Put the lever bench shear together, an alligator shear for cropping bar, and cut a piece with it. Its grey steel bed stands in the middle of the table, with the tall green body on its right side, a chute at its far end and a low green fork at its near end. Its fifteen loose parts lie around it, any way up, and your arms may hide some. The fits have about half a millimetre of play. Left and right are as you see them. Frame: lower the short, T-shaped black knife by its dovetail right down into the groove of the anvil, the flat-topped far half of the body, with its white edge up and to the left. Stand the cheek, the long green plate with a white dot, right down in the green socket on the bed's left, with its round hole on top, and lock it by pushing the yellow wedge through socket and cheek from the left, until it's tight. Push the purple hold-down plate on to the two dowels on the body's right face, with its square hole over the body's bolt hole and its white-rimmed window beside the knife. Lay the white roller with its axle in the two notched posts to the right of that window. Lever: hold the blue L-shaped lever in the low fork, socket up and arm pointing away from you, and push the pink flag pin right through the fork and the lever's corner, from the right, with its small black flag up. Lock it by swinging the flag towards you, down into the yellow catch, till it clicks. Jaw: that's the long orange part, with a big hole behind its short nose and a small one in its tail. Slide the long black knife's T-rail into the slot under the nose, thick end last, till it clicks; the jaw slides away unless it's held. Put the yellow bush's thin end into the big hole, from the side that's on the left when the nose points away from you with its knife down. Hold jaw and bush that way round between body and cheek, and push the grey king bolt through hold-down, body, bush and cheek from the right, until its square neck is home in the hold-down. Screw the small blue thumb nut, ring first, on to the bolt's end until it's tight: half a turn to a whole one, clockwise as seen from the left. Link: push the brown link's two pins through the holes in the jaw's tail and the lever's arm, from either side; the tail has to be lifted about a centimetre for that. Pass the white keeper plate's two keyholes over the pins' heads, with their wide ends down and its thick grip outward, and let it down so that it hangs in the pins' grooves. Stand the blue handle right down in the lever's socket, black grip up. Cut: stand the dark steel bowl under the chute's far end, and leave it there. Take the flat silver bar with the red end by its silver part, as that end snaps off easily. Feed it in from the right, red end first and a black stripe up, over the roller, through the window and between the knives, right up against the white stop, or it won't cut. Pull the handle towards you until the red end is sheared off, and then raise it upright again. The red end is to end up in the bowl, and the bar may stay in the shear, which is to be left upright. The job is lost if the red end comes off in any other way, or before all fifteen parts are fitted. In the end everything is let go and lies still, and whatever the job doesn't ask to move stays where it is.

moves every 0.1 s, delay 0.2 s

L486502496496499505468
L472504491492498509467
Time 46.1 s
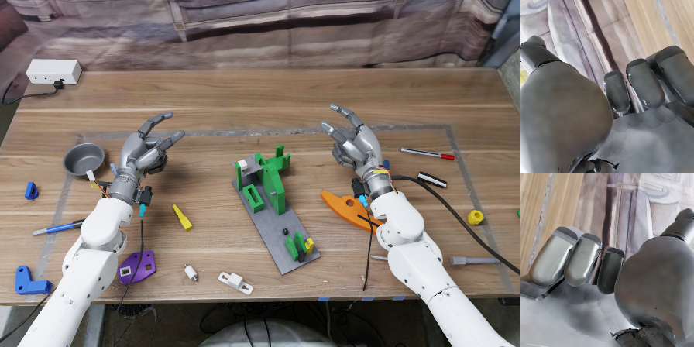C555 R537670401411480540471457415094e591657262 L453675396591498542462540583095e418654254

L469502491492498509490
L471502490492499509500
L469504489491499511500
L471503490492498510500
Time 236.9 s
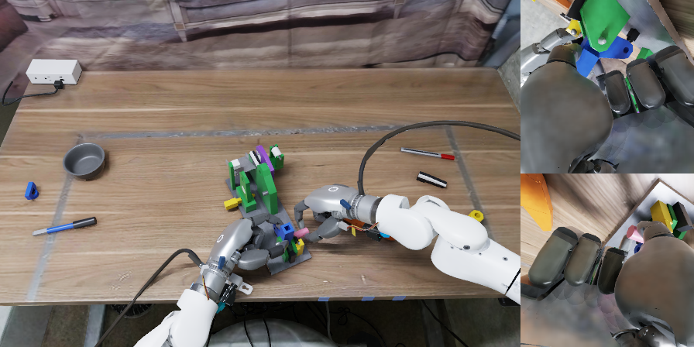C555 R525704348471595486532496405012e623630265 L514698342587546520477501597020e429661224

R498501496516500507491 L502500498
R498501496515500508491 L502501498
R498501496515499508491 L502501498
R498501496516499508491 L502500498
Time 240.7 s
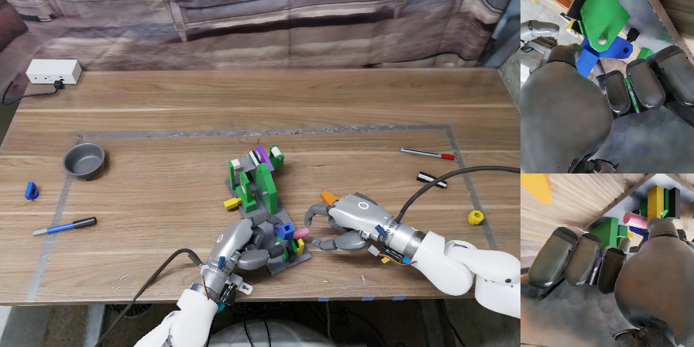C555 R529697345441581503533528410032e627628258 L514698342587546520477501597020e429661224

R500496509484496499500 L502500498
R500497508484495499500 L501501498
R500500507488496500500 L501501498
R499504506492498500500 L502500498
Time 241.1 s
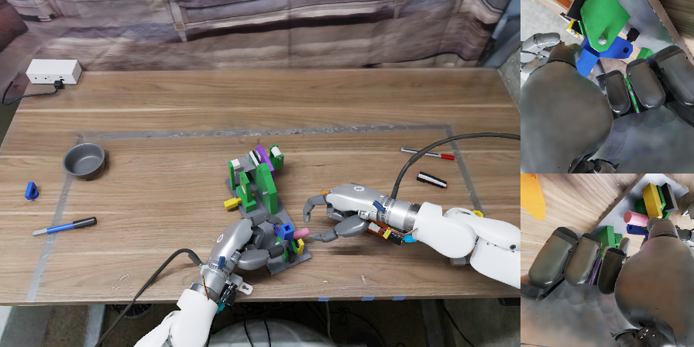C555 R529696347443580480539505408032e624629264 L514698342587546520477501597020e429661224

R499507502493499499500 L502500498
R497507501493498499500 L501501498
R498505502494499500500 L501501498
R499502502497500500500 L502500498
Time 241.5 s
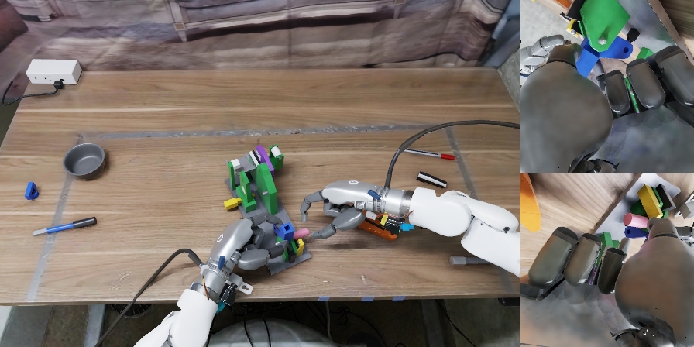C555 R528698348445577467543492410032e620631270 L514698342587546520477501597020e429661224

R501501501 L502500498
L501501498
L501501498
L502500498
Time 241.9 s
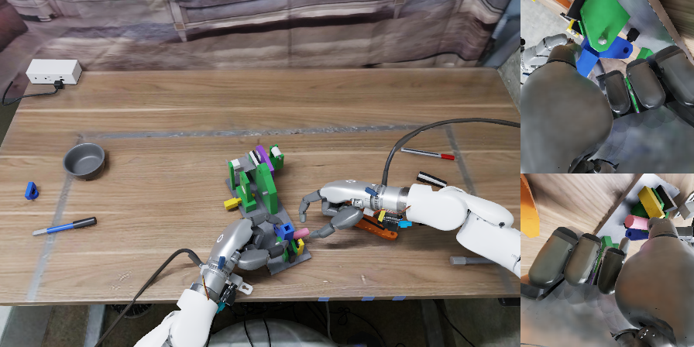C555 R528699349445576464543489410032e619632271 L514698342587546520477501597020e429661224

L502500498
L501501498
L501501498
R498504500 L502500498
R496507499 L502500498
R495509499 L501501498
R496508499 L501501498
R497506499499501501500 L502500498
R497506498 L502500498
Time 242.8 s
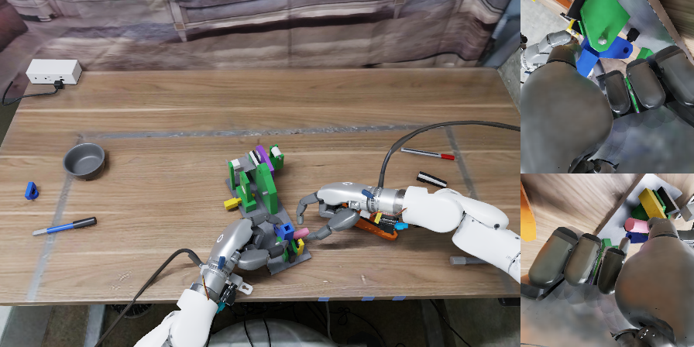C555 R526701349446576464543489410032e618633272 L514698342587546520477501597020e429661224

R497507498 L501501498
R497507498 L501501498
R499505499500500500467 L502500498
R500503499500500500467 L502500498
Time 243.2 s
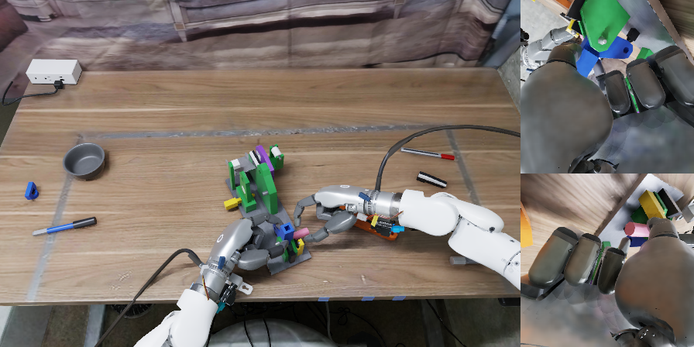C555 R525703348445575464542488410032e617634272 L514698342587546520477501597020e429661224

R500501499500500500491 L501501498
R500502499500500500490 L501501498
R500502499500500500490 L502500498
L501500498
L501501498
L501501498
L502500498
L502500498
L501501498
L501501498
L502500498
R499501499507500502490 L502500498
R499501498513500505490 L501501498
R499502498508500504490 L501501498
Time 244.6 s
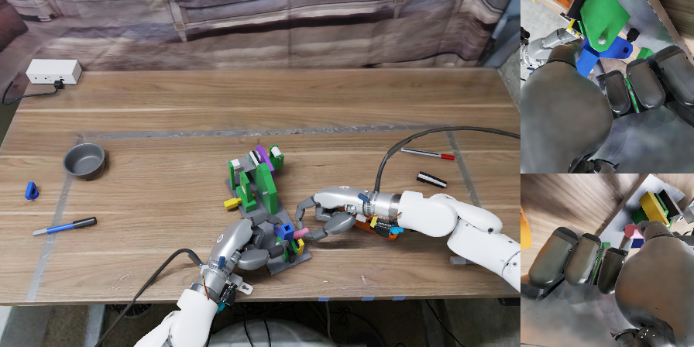C555 R525703348444575466543491410012e616635272 L514698342587546520477501597020e429661224

R499502498 L502500498
R499502499 L502500498
R499502499 L501501498
R499502499 L501501498
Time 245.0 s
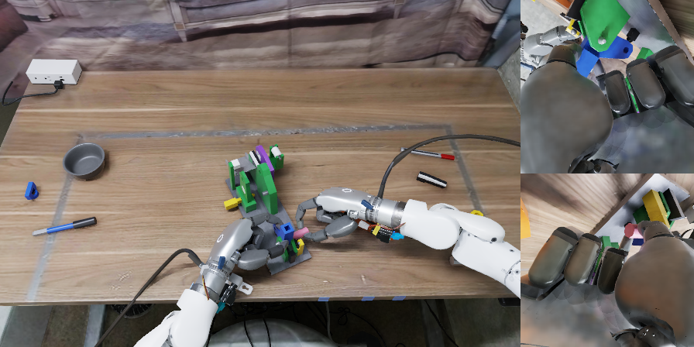C555 R525703348441576473543501410012e616636270 L514698342587546520477501597020e429661224

R499502499 L502500498
R499502499 L502500498
R499502499 L501501498
R499502498500500500515 L501501498
R499502499500500500515 L502500498
R499502499500500500511 L502500498
L501501498
L501501498
L502500498
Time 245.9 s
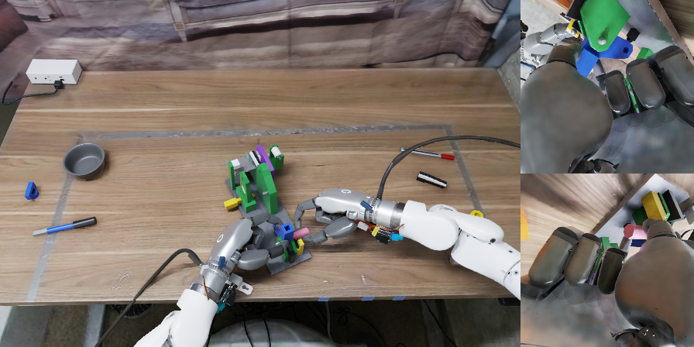C555 R524704348441576473543501410022e616636270 L514698342587546520477501597020e429661224

L502500498
R503495501 L501501498
R505489502 L501501498
R510478504 L501500498
R512470506 L501500498
R518481507501507498532 L501501498
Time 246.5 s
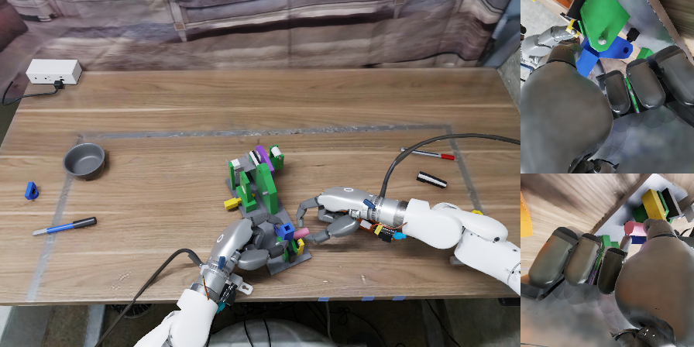C555 R526701348441576472543501410023e618634269 L514698342587546520477501597020e429661224

R522495506501514497532 L501501498
R523504499499517497515 L502500498
R521505497498517497500 L502500498
R521504498499517497500 L501501498
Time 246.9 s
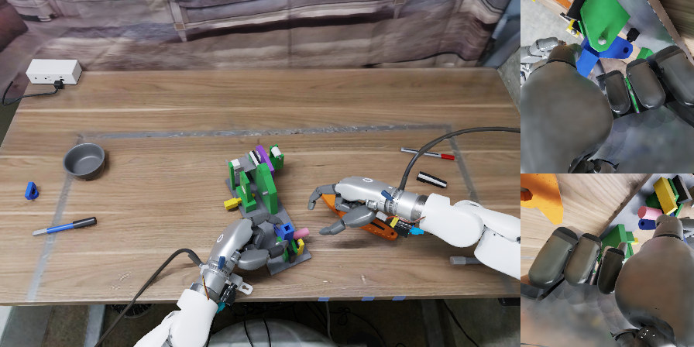C555 R533695352440577480533501406052e624629265 L514698342587546520477501597020e429661224

R521504498499516497500 L501501498
R521504498499516497500 L501500498
R521504499499517497500e506489482 L501500498
R521504499499517497500e504493483 L501501498
